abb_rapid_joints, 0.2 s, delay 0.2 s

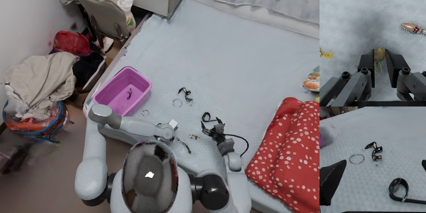R joints -105 60 53 117 31 -6 -21, 408 -334 222, 91 27 -31, 28 -96 0, 98. L joints -7 -80 81 -96 -123 27 -58, 346 -103 42, 19 -16 -97, -64 -77 0, 18. Camera -29 -13 1337, 42 -2 -91, 1 -100 2
T_ROB_R: MoveAbsJ [-105.3,59.9,53.1,117.0,30.7,-6.3,-21.0], vmax, fine, tool0;
T_ROB_R: g_MoveTo 98.4;
T_ROB_L: MoveAbsJ [-6.6,-80.1,81.2,-96.3,-122.8,26.5,-58.4], vmax, fine, tool0;
T_ROB_L: g_MoveTo 17.6;

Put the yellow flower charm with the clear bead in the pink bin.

T_ROB_L: MoveAbsJ [-16.6,-68.1,78.6,-103.0,-125.5,36.6,-52.7], vmax, fine, tool0;
T_ROB_L: g_MoveTo 0.0;
